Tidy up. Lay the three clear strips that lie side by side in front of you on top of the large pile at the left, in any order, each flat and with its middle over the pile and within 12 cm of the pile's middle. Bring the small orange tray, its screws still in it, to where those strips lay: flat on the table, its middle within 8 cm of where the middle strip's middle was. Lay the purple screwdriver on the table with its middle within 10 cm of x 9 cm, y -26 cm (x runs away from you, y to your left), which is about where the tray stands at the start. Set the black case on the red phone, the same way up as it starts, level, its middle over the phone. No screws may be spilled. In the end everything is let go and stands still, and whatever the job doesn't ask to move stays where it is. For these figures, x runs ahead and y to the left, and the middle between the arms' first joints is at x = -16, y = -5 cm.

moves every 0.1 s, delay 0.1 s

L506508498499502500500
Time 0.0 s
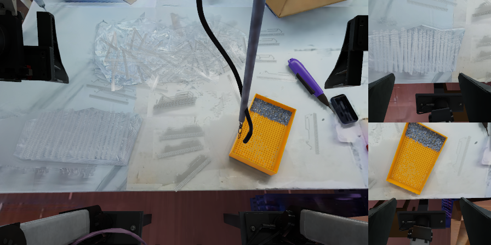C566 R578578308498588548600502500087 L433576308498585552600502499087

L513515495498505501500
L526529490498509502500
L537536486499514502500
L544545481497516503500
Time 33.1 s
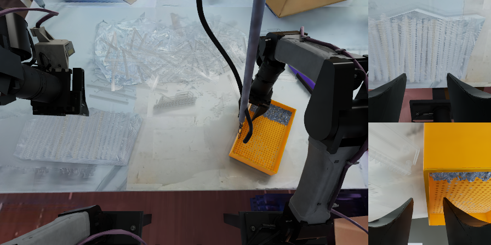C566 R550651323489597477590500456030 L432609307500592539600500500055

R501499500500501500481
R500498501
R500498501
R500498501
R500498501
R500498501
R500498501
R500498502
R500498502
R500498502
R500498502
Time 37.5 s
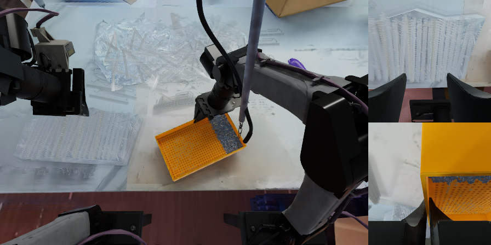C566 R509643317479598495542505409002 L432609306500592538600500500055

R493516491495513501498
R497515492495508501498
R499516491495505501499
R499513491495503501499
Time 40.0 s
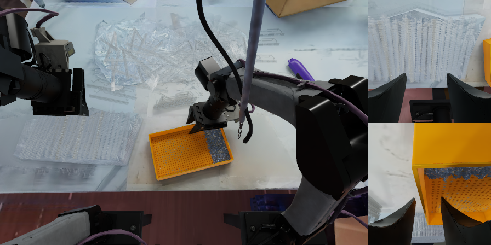C566 R505650313477597492525498403034 L432609306500592538600500500055

R525449522510488499536
R546455534517478498521
R564465543523470497500
R576477542524464494500
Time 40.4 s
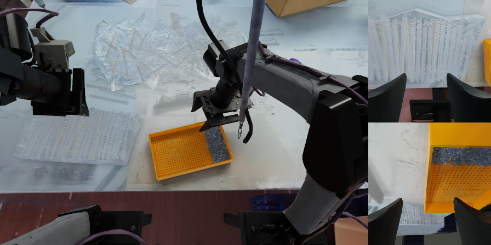C566 R513640318479598493536501407070 L432609306500592538600500500055

R580482538523460491500
R580483537523457490500
R580484537523456490500
R581486537522456489500
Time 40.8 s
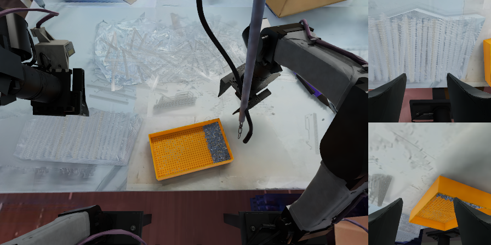C566 R537636330484599507564515425070 L432609306500592538600500500055

R581489538521457488500
R581492538520457488500
R581495537519457488500
R580495537519457488500
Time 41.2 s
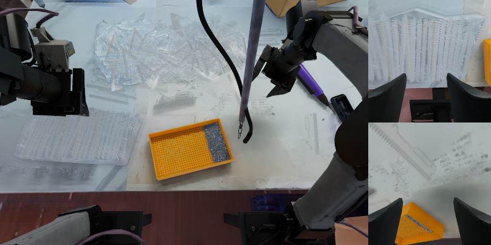C566 R562633343488597523588521458070 L432609306500592538600500500055

R578493538519456489500
R575492538519456489500
R574492538520456490500
R572492537519456491500
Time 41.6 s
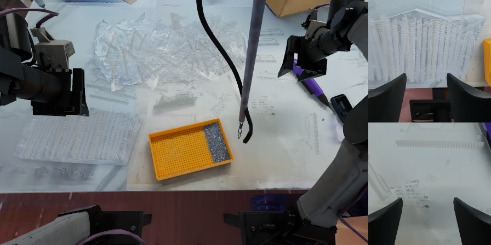C566 R588632355487593535599515497070 L432609306500592538600500500055

R571493537519456491500
R554507531517464493500
R537521524514471495500
R516525513509481497500
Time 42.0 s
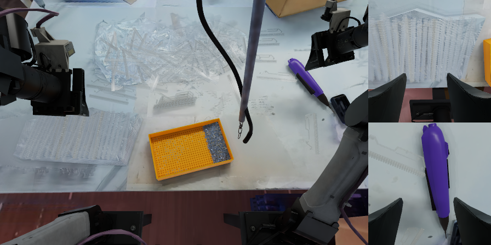C566 R610634364480588542594505532070 L432609306500592538600500500055

R506521510507488499500
R500511503504493500500
R498507498501496502500
R499503498501497502500
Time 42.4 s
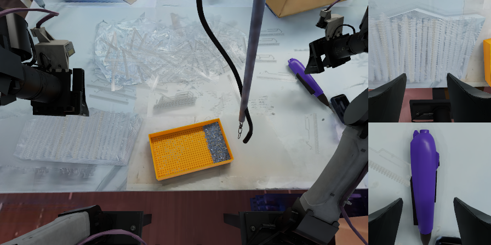C566 R613640368478586545590500544070 L432609306500592538600500500055

R499502499
R500502499
R500502499
R501502498
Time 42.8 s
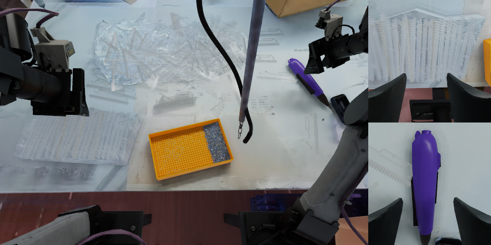C566 R613640368477586545589500545070 L432609306500592538600500500055

R501502498
R502501499
hold
hold
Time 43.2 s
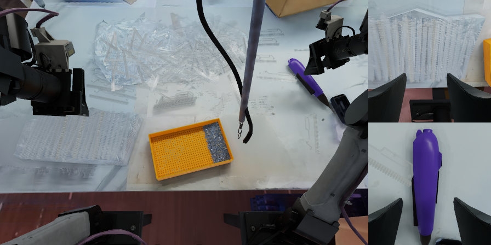C566 R613641367475586545589502546070 L432609306500592538600500500055

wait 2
R498504498500501500500
R497508495500502500500
R495512492
R496506494
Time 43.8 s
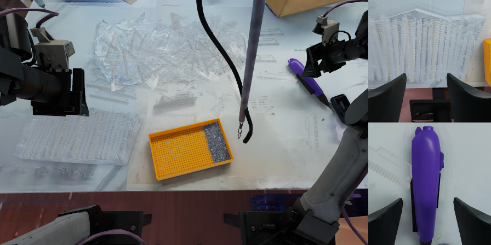C566 R612646367474586544589503546070 L432609306500592538600500500055

R498503499503502498500
R499505500503502498500
R499501500502502498500
R498502499
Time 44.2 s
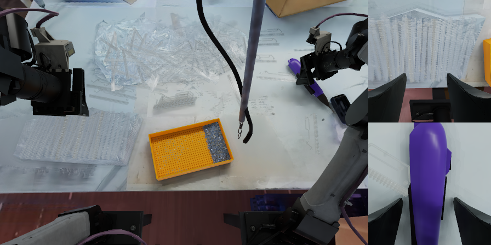C566 R612653366475586545589502546070 L432609306500592538600500500055

R498501497
R497501496
R497501496
R497501496
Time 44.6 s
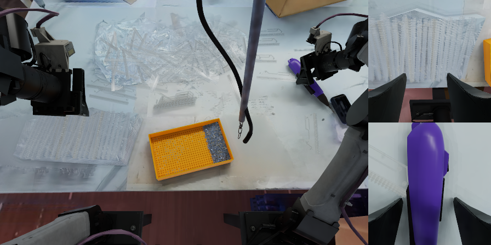C566 R612654367476585547589500545070 L432609306500592538600500500055

R497501496
R497501496
R497501496
R497501496
R497500496498501500460
R497500496498501500460
R497500496498502500460
R498500496498502500468
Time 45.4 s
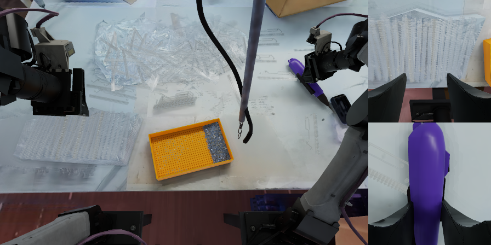C566 R612654367476585547589500545032 L432609306500592538600500500055

R498500496498502500468
R499500495498502500468
R500500496
R501500497
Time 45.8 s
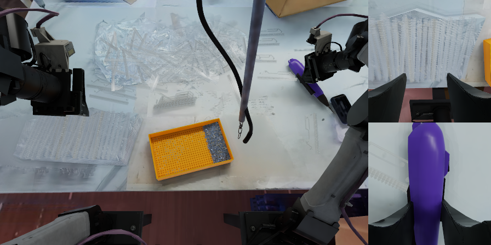C566 R612654366476585547590501544032 L432609306500592538600500500055

hold
R500487498
R498474498
R485468485
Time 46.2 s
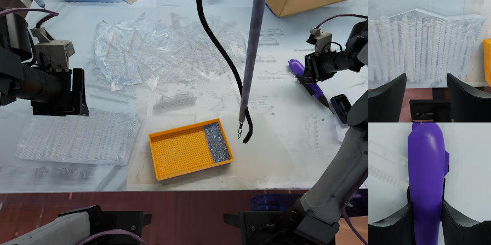C566 R612653364476586545590503543032 L432609306500592538600500500055

R474463479504499498490
R460464471506498498490
R454464473510497497490
R452465475511497498490
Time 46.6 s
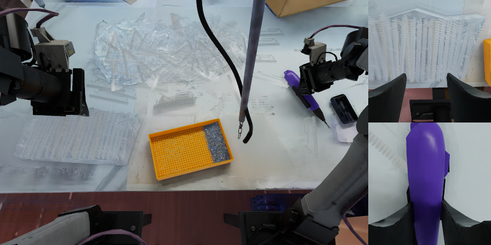C566 R603653350476589538591507541032 L432609306500592538600500500055

R453465474511498498490
R455468475511499499490
R455470475511499499490
R455472475511499499490
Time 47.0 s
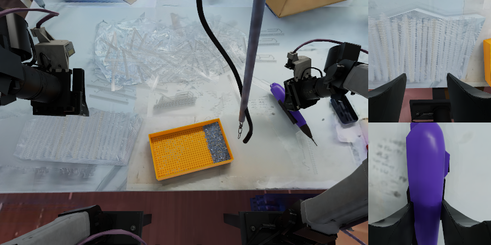C566 R588651335476589538590506543032 L432609306500592538600500500055

R455474475511499499490
R454475475510499500490
R454477476510500500490
R459484481510500500490
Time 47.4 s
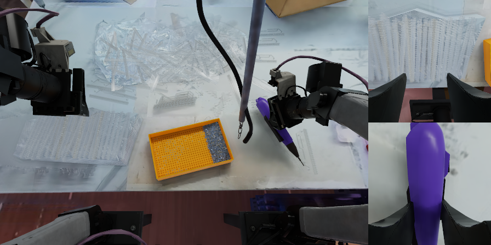C566 R570649317477589539590504544032 L432609306500592538600500500055

R463491485510501501490
R477499497508501501490
R488503507508501501490
R496502516508501501490
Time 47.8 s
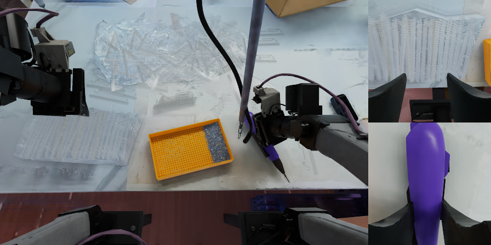C566 R560652307478589540590503544032 L432609306500592538600500500055

R496501517507499501490
R495498516506498501490
R495497514505497501490
R495497512504497501490
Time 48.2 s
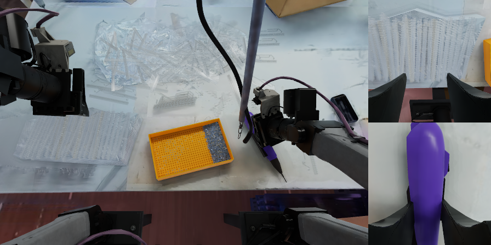C566 R560653308479587544591501541032 L432609306500592538600500500055

R495497512504497501490
R495496512504497501490
R495497511503496501490
R495497511503496501490
